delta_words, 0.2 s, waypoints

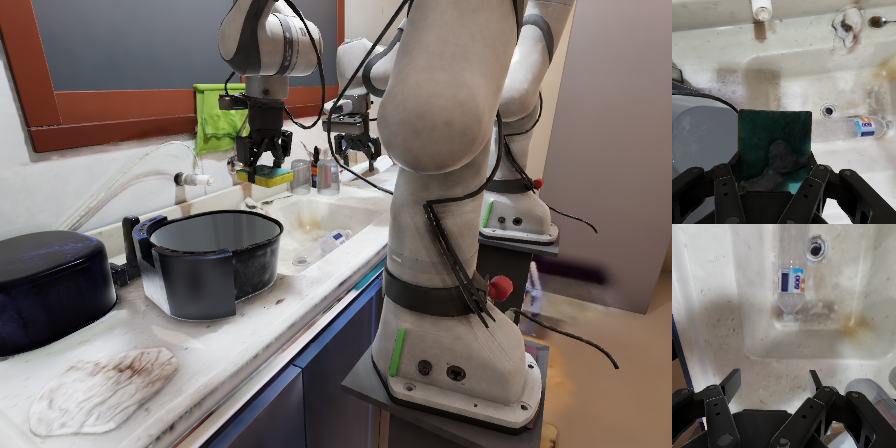R 67 247 1125, 7 99 14, -86 -1 52, 81. L -164 200 841, -11 99 10, 63 -1 78, 70. Camera 384, 0 35 94, 100 1 0

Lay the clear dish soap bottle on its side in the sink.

R right 44 up 18 away 36 tipnear 1 cw 1 open 1 L right 30 away 50 tipnear 2 tipright 1 close 41
